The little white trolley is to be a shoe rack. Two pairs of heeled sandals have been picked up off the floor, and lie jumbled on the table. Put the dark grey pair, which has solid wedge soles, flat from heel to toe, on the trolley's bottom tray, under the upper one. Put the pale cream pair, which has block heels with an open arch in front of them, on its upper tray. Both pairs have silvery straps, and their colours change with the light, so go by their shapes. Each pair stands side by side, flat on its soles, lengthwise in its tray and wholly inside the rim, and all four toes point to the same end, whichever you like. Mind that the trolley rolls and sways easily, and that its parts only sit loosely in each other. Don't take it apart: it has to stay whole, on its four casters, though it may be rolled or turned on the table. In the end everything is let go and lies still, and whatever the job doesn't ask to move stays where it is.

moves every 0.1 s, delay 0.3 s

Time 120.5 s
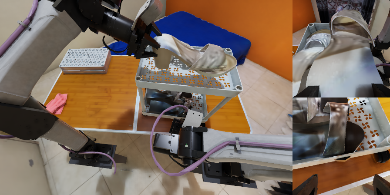C560 R539627288524568569594499467065 L513556321591539483483496401041

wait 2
R500504514501500500500 L499510500501500505490
R500508526 L498517499501499508490
R500510533502499500500 L498522499502499510490
R495510531503497501500 L497522499503499511490
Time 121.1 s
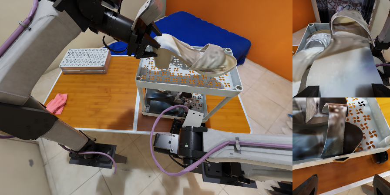C560 R540627288525568569594499467065 L513556321590539483483496401041

R491506520503495501500 L497518500502499509490
R490506517503496502500 L498518499502500508490
R492506516502497502500 L499518498502500507490
R495508516502498501500 L499518497502500506490
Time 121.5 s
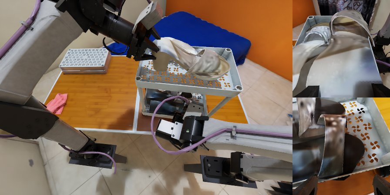C560 R542630297528567569594498465065 L512560321588545485485495401041

R496507514502498501494 L500517497502500505490
R495507512502497501494 L500513497503500503490
R496506511501498502500 L500508497505501502490
R496505510501498502500 L499503496505501501490
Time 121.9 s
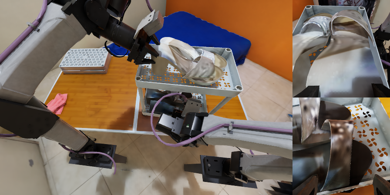C560 R542632301527567570594497466063 L512566321586549484486492401041

R496505509501499502500 L499497495506501500490
R495506508501498502500 L499495495506501500490
R495505506 L499494494506501500490
R495503504501499502500 L498494494505501500490
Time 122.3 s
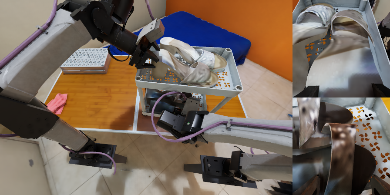C560 R543633303527566570594497467060 L512570322585551484486491401041

R494502503501499503500 L498494494505501500490
R494501503501499503500 L498494495504500500490
R495501503 L498496496
R495501502 L499499498
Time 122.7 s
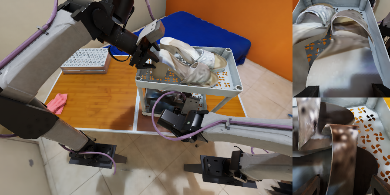C560 R543634304526566570594497467060 L512569322585551484486494401041

R496501502
R497501501 L500503501
R498501500 L501502501
hold
